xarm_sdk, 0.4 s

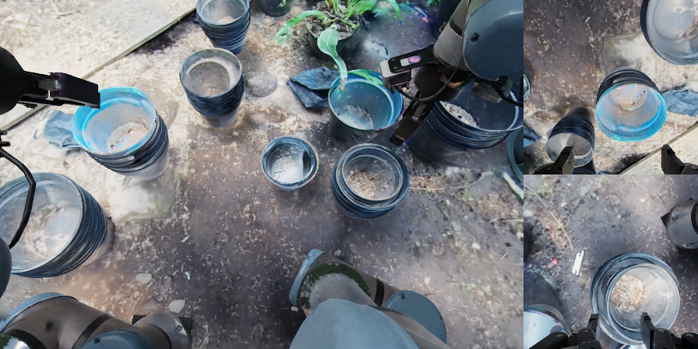R 347 -311 273, -17 15 -97, -72 65 23, 46. L 376 246 442, 44 -6 -90, 16 99 1, 87. Camera 79 -12 789, 38 -3 -92, -12 -99 -2
right.set_servo_cartesian([347.2, -311.2, 273.4, 166.7, -0.1, -132.2])
right.set_gripper_position(442)
left.set_servo_cartesian([376.2, 246.3, 442.0, 179.3, 26.4, 170.2])
left.set_gripper_position(845)

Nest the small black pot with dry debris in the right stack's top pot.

right.set_servo_cartesian([350.4, -315.2, 339.3, 166.7, 0.0, -132.1])
right.set_gripper_position(438)
